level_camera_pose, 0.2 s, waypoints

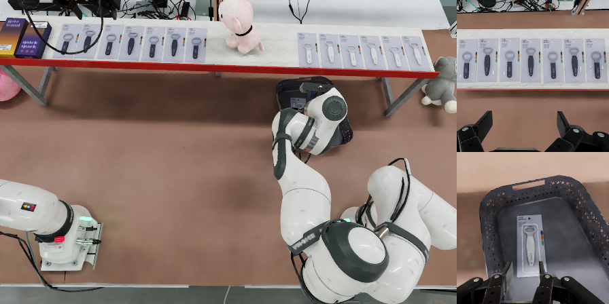R 321 957 578, 7 87 49, 99 -1 -11, 40. L -333 555 626, 1 97 24, 100 0 -2, 88. Camera 1075, 2 92 40, 100 -2 0
R580739395507587549599499489040 L417639407501597524600500498088

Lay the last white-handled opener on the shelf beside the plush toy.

R581747396506588547600498491040 L417639407501597524600500498089
